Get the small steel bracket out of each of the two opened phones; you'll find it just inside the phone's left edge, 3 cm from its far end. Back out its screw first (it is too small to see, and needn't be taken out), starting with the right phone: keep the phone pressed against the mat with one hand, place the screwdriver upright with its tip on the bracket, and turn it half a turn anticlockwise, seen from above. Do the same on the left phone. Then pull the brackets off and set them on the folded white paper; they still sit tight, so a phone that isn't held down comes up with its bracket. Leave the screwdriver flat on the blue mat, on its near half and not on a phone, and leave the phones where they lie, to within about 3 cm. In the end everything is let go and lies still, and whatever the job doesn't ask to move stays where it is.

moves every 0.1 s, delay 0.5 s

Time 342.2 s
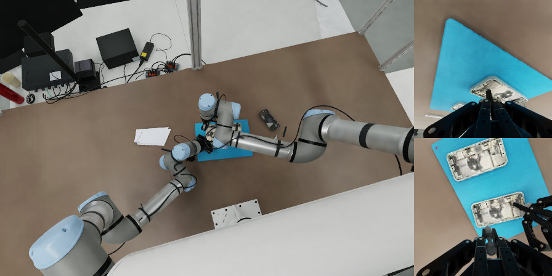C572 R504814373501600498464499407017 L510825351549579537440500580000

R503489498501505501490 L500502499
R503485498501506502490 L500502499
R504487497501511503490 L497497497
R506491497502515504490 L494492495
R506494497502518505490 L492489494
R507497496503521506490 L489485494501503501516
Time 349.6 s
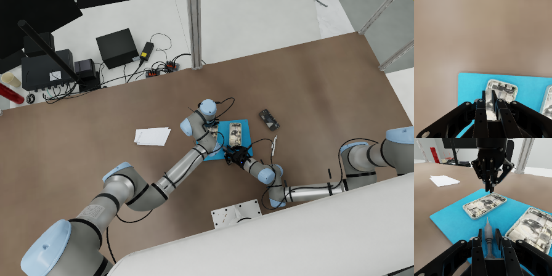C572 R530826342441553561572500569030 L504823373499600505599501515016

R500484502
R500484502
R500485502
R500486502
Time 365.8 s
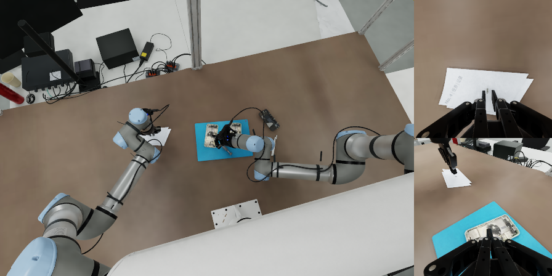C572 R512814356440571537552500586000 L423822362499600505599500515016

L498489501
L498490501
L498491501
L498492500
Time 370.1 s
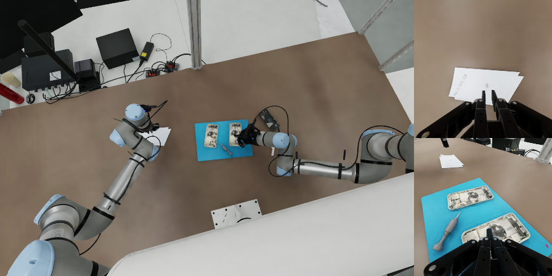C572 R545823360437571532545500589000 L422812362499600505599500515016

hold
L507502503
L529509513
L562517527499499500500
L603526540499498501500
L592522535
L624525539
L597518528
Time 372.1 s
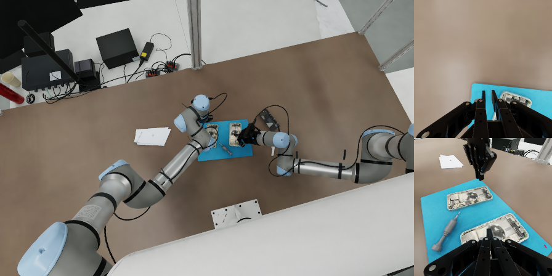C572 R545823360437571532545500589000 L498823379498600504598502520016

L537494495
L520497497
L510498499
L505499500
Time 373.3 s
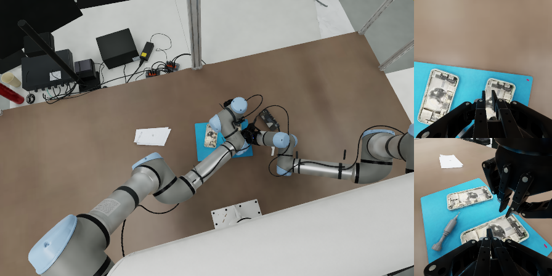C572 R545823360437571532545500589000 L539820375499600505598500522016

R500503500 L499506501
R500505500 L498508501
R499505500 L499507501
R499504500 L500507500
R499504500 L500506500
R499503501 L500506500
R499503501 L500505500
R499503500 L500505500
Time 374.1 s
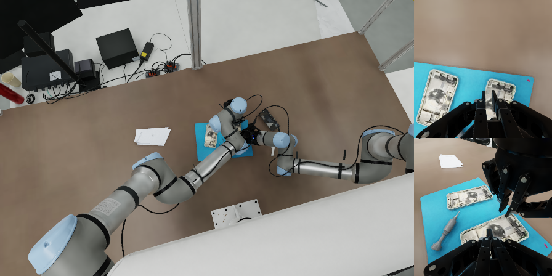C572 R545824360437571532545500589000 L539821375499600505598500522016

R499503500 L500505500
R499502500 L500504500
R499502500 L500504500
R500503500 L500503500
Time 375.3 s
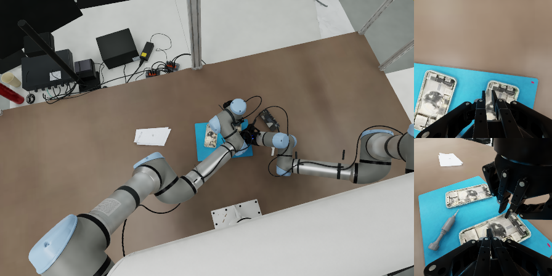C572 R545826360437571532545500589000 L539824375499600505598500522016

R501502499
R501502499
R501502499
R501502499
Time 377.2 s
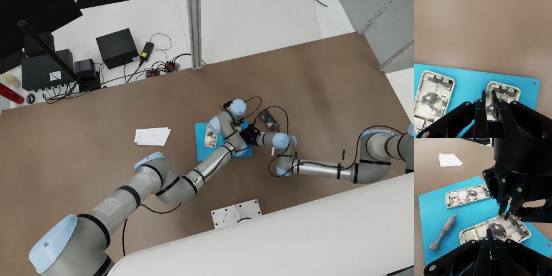C572 R545826360437571532545500589000 L539826375499600505598500522016

R501502499
R501502499 L500500500500500500484
R501502499 L500500500500500500484
R501502499 L500500500500500500484
R501502499
R501502499 L500500500500499500495
R501502499
R501502499 L500497500
R501502499 L500494500
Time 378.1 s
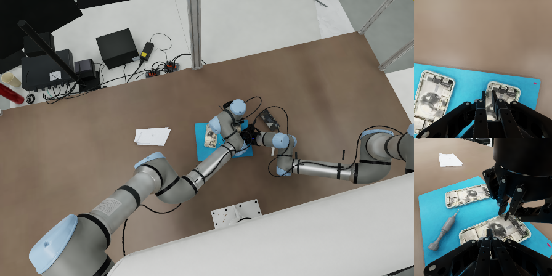C572 R545826360437571532545500589000 L539826375499600505598500522016

R501502499 L498486498
R501502499 L496479496
R501502500 L488462488
R501502500 L478448482
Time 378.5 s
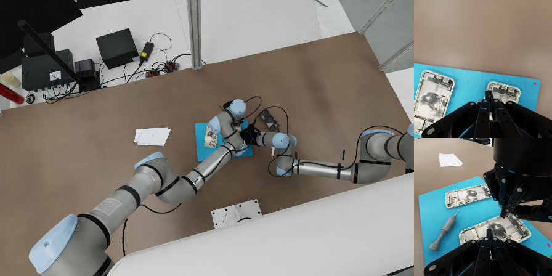C572 R545826360437571532545500589000 L539826375499600505597500522003

R501502500 L479455484
R501502500 L482466487
R501502500 L488479492
R501502500 L492489496
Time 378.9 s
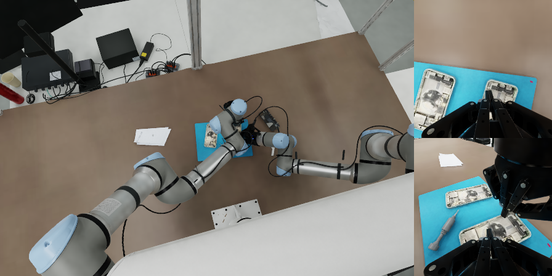C572 R545826360437571532545500589000 L540824375499600505597500522003

R501502500 L494495499
R501502500 L495498500
R501502500 L496499501
R501502500 L497500501
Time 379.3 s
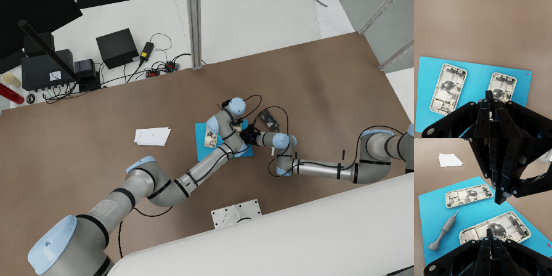C572 R545826360437571532545500589000 L536813371499600505597500523003

R501502500
R501502500
R501502500
R501502500
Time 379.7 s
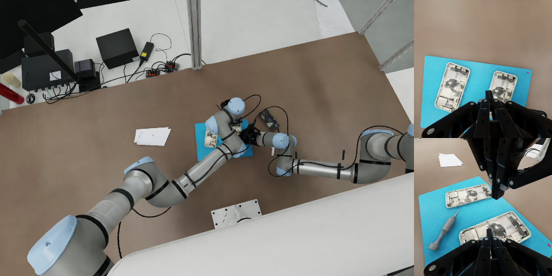C572 R545826360437570532545500589000 L535811370499600505597500523003

R501502500
R501502500
R501502500
R501502500
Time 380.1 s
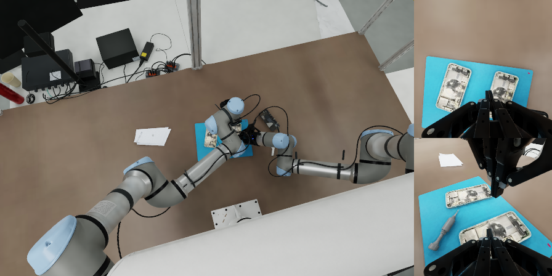C572 R545826360437570532545500589000 L534811370498600505597500523003

R501502500 L502499500
R501502500 L502499500
R501502500 L502499500
R501502500
R501502500
R501502500
R501502500
R501502500 L488504501
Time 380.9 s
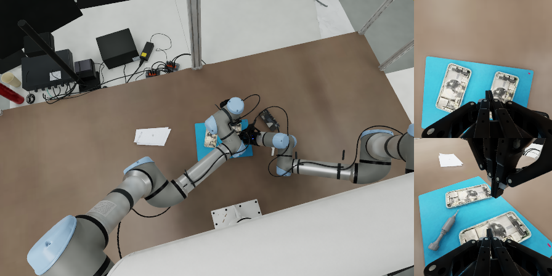C572 R545826360437570532545500589000 L534811370498600505597500523003

R501502500 L455513505
R501502500 L407524509499501500497
R501502500 L351532510
R501502500 L367526508
R501502500 L398518505
R501502500 L374517498
R501502500 L340515489
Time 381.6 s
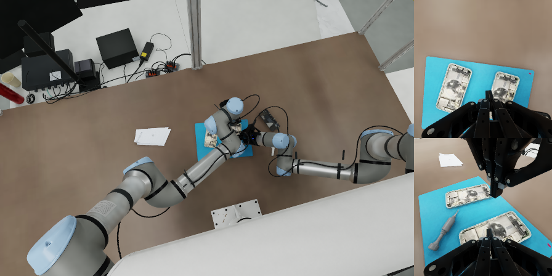C572 R545826360437570532545500589000 L533812370499600505597500523003

R501502500 L360512489
R501502500 L392507490
R501502500 L379503482
R501502500 L365499473
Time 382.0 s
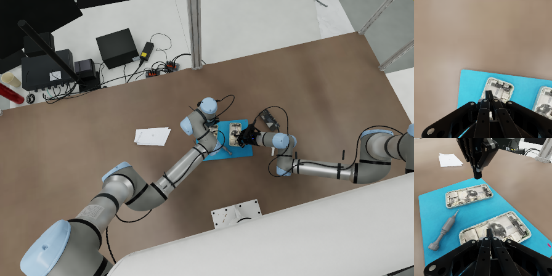C572 R545826360437570532545500589000 L502819373499600505598500522003

R501502500 L388498476
R501502500 L392496472
R501502500 L419495476
R501502500 L447496483
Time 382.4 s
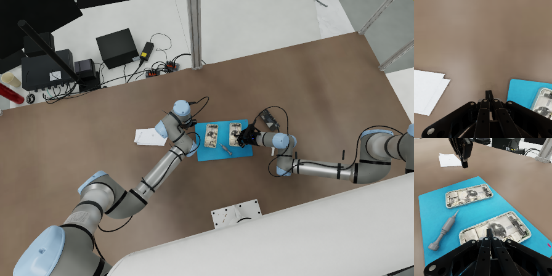C572 R545826360437570532545500589000 L470822371499600504598500522003

R501502500 L470497490
R501502500 L488498496
R501502500
R501502500 L505500502
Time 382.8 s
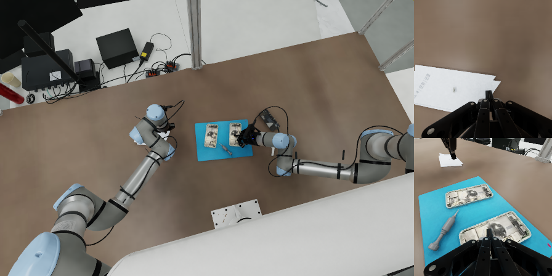C572 R545826360437570532545500589000 L440822365499600505598500522003

R501502500 L507501503
R501502500 L507501503
R501502500 L507501503
R501502500 L505502501
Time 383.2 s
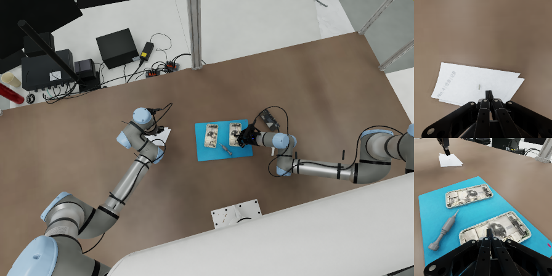C572 R545826360437570532545500589000 L428821361499600505598500522003

R501502500 L503502500
R501502500
R501502500
R501502500
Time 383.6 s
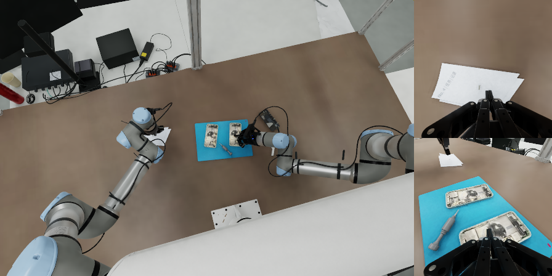C572 R545826360437570532545500589000 L428821362499600505598500522003

R501502500 L498500499
R501502500 L498500499
R501502500
R501502500
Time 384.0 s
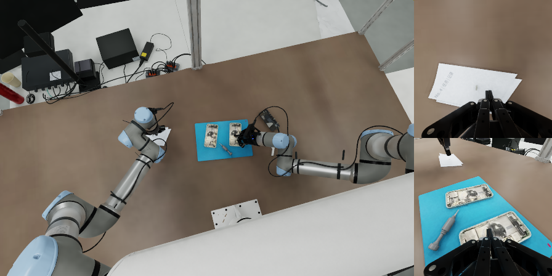C572 R545826360437570532545500589000 L429821362499600505598500522003

R501502500
R501502500
R501502500 L501498501
R501502500 L500498501
R501502500 L500499501
R501502500
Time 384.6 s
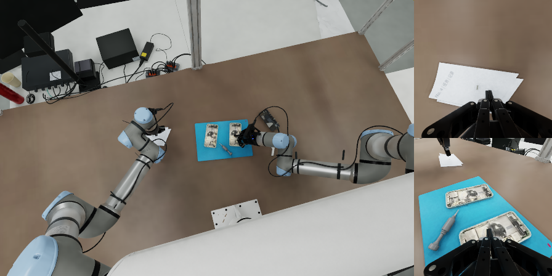C572 R545826360437570532545500589000 L429822362498600504598501522003

R501502500
R501502500
R501496500 L500506500
R501490500 L500511500
R503485499500500500540 L500513500
R505479498500500500540 L501513500
R506476499500500500540 L502512499
R508475498500501500540 L502511499
R509475498500501500540 L502510499
R509475498500501500540 L502509499
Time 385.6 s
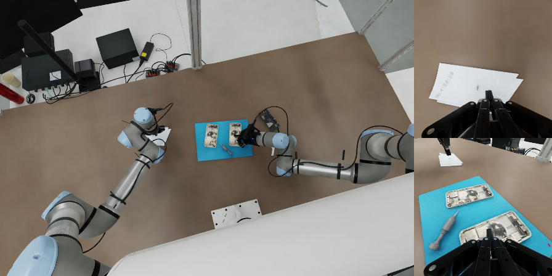C572 R545825360437571532545500589000 L429822362499600505598500522003

R508477498500500500540 L502508499
R506482499500500500540 L502506499500500500514
R504488500500500500540 L502505498500500500513
R503492501500500500530 L502504498500500500513
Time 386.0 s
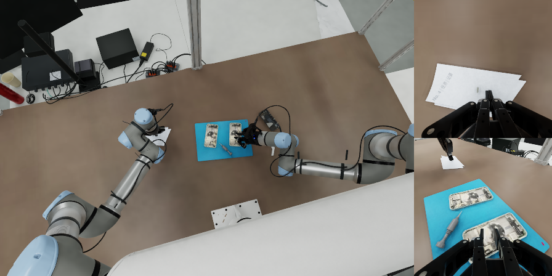C572 R546821359437571532545500589024 L429824362499600505598500522003

R501495502500500500515 L502503498500500500513
R501497502500500500508 L501497498
R501497502501500500505 L501491498
R500498502 L500488499
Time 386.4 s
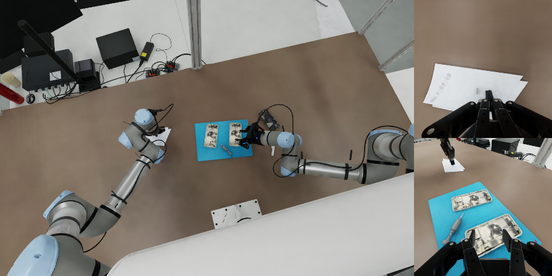C572 R548816358437571532546500589065 L429826362499600505598500522003

L500484499500500500540
L499482500500500500540
L499482500500500500540
L499482500500500500540
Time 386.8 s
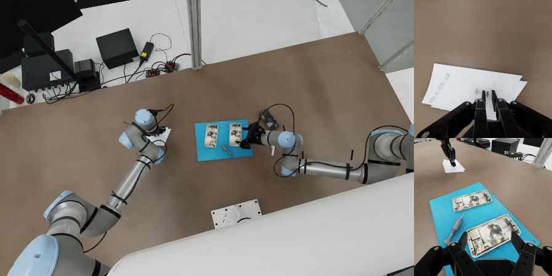C572 R548814358437571532546500589087 L429826362499600505598500522016

L499484500500500500540
L499485501500500500540
L499486501500500500532
L498487501500500500532
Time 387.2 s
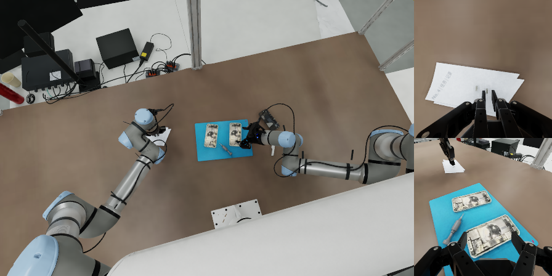C572 R548814358437571532545500589087 L429824362499600505598500522016

L498488500500500500522
L498489500500499500510
L499490500
L499491500
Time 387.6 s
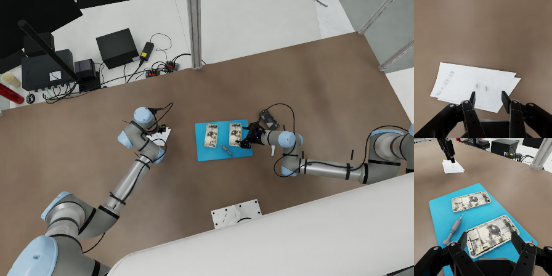C572 R548814359437571533546499589087 L429820362499600505598500522060

L499492500
L499493500
L498493500
L498494501
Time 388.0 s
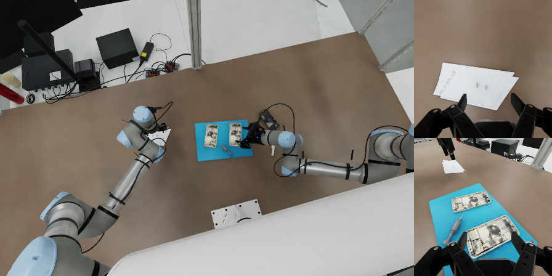C572 R548814359437571533546499589087 L429817362499600505598500522087

L498494501
L499494501
L499494500
L499494500
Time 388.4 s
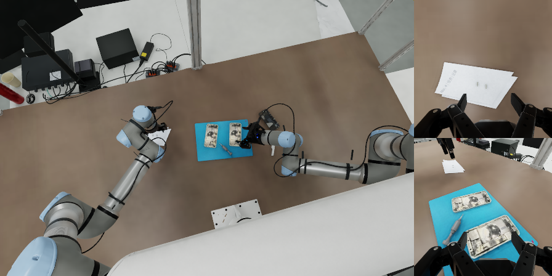C572 R548814359437571532546499589087 L429815362499600505597500522087

L499494500
L499494500
L499494500
L499494501
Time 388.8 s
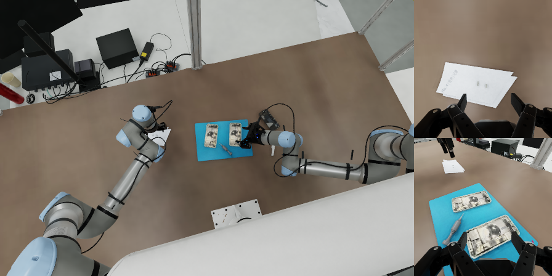C572 R548814359437571532546499589087 L429814362499600505597500523087

L499495501
L498496501
L499496501
L499497501
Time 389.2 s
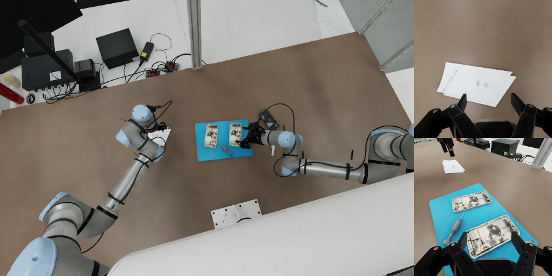C572 R548814358437571532546500589087 L429813362499600505597500523087

L499497500
hold
hold
hold
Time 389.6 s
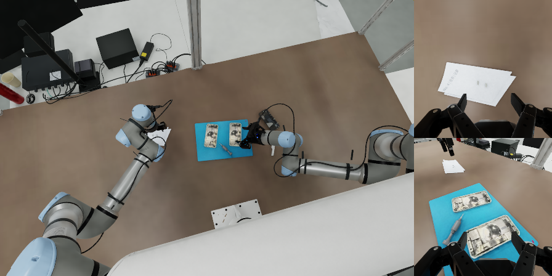C572 R548814358437571532546500589087 L429813362499600505597500523087

hold
hold
hold
hold
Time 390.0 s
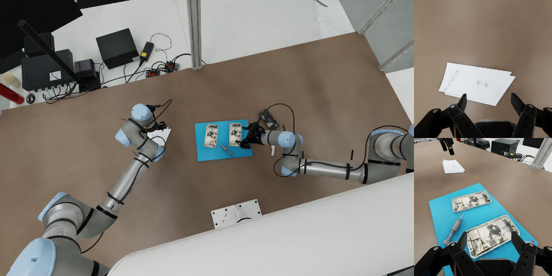C572 R548814358437571532546500589087 L429812362499600505597500523087

hold
hold
hold
hold
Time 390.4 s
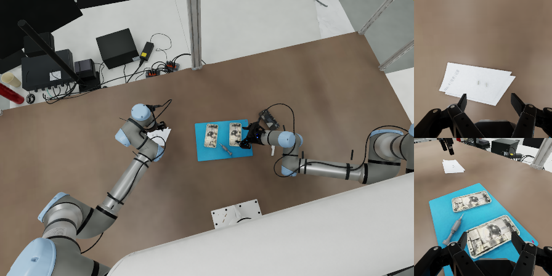C572 R548814358437571532546500589087 L429812362499600505597500523087

hold
hold
hold
hold
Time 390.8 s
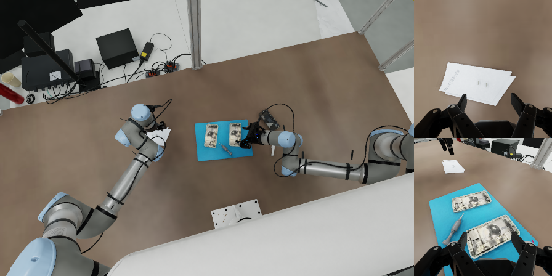C572 R548814358437571532546500589087 L429812362499600505597500523087

hold
hold
hold
hold
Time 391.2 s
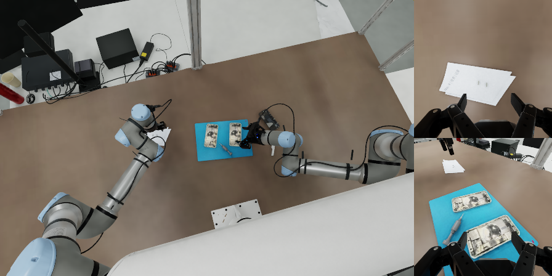C572 R548814358437571532546500589087 L429812362499600505597500523087

done
